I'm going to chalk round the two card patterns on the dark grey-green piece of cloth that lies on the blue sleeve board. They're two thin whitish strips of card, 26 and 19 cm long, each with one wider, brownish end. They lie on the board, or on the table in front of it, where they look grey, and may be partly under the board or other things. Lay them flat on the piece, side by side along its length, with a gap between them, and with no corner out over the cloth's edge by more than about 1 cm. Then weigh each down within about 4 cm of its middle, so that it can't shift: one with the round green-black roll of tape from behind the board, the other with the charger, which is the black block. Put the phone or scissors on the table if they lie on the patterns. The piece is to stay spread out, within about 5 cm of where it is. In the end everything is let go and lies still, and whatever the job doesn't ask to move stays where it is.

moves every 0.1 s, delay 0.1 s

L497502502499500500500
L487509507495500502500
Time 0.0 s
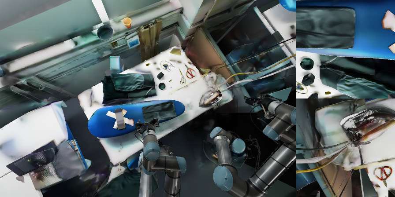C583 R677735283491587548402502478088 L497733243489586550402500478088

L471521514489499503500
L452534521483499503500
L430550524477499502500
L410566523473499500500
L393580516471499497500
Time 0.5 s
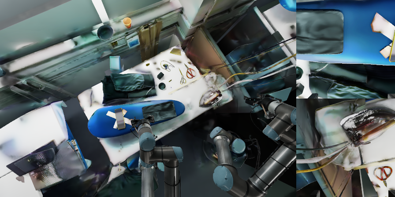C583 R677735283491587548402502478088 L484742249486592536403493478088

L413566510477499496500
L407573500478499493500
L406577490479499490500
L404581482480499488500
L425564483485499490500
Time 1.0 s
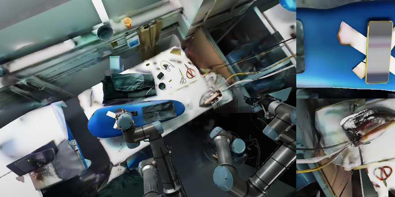C583 R677735283491587548402502478088 L456764250491599511403494478088

L434558481488499491500
L451544483492500493500
L467531488495500495500
L480519492497500497500
L489510496
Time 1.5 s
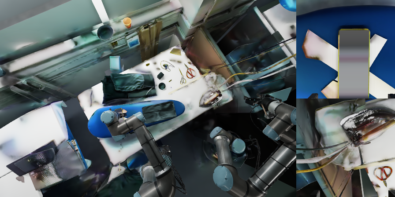C583 R677735283491587548402502478088 L439779245499600501402499478088

L494504499
L497502500
hold
hold
hold
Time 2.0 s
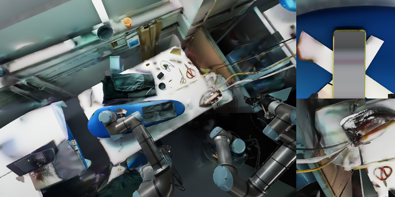C583 R677735283491587548402502478088 L438780245500600500402500478088

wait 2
L500514499
L501546495499501501500
L504576488
L506584485
L505568486
L504546489
L503526493
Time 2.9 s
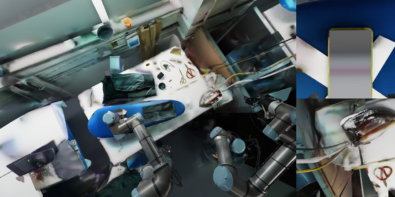C583 R677735283491587548402502478088 L439799242499600500402499479088

L502513496
L501507497
L501503498
hold
hold
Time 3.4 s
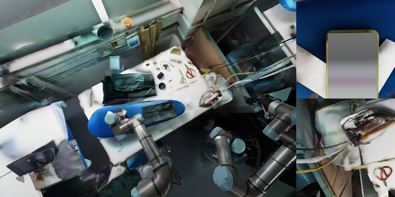C583 R677735283491587548402502478088 L439803241499600499402499479088

L500498500
L500498501
L500498501
L500498501
L499498501
L500498501
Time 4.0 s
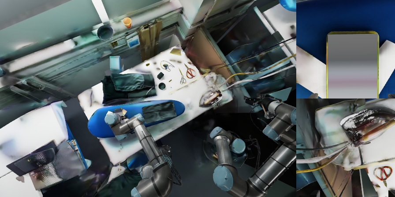C583 R677735283491587548402502478088 L439803241499600499402499479088

hold
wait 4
L500502500
L500503500
L500503501
L500504500
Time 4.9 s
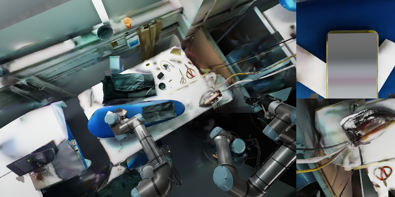C583 R677735283491587548402502478088 L439802241499600499402499479088

L501505500
L501505500
L501505500
L500505500
L500505499
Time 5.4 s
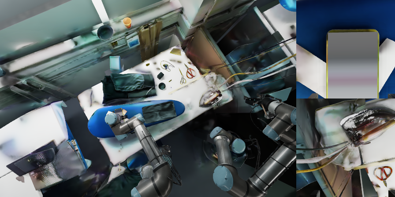C583 R677735283491587548402502478088 L439803241499600500402499479088

L500506499
L500505499
L500505499
L500504499
L500504499
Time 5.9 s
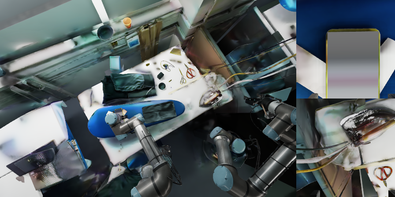C583 R677735283491587548402502478088 L439804241499600500402499479088

L500504499
L500504499
L500504499
L500503499
L500503500
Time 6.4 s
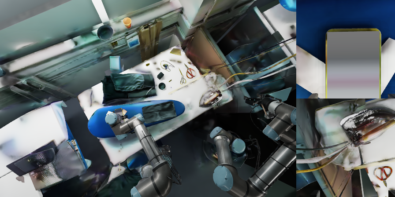C583 R677735283491587548402502478088 L439805241499600499402499479088

L500502500
hold
L500501500
L500501500
hold
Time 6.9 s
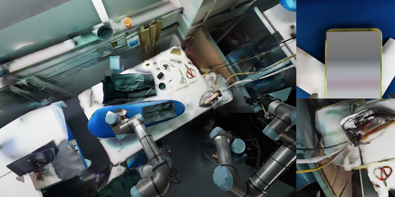C583 R677735283491587548402502478088 L439806241499600499402499479088

L500501500
L500502500
hold
L500502500
hold
L500502500
L500502500
L500502500
L500502500
L500502500
hold
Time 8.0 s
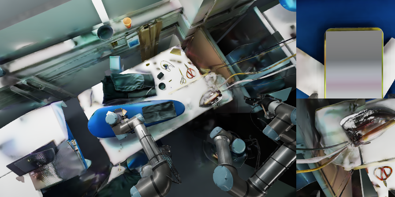C583 R677735283491587548402502478088 L439807241499600499402499479088

L500502500
hold
L500502500
L500500500
hold
L500499500
L500498499
L501497499
L501496499
L501496499
L501496500
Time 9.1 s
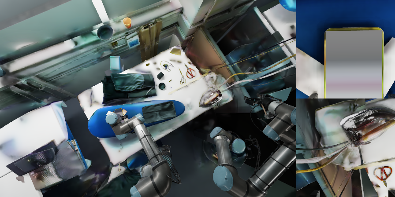C583 R677735283491587548402502478088 L439808241499600499402499479088

L500495500
L499493501
L499492501
L499494501
L499496500
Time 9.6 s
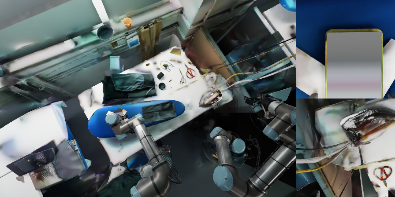C583 R677735283491587548402502478088 L439806241499600499402499479088

L500498500
hold
hold
hold
L500500500500500501467
L500500500500500501467
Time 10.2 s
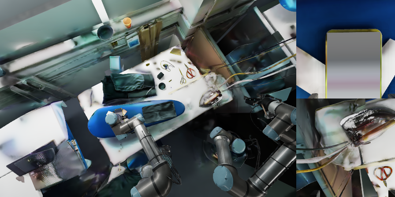C583 R677735283491587548402502478088 L439806241499600499402499479088

L500500500499499501467
hold
L500501500499500500482
L500501500500500500487
L500493500500500500487
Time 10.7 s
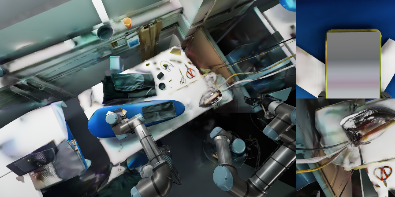C583 R677735283491587548402502478088 L439805241498600499402498478069

L500485500500500500487
L500468492500492500490
L500452485500484500490
L500457486500485500490
L499467488501487500490
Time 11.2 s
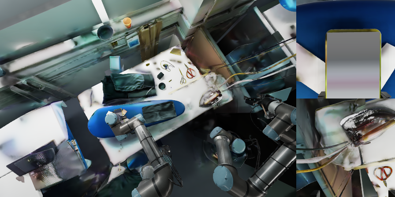C583 R677735283491587548402502478088 L439798239498600498404498472069

L499480492501492500490
L499489496501496500490
L499494498
L499496500
L499497500
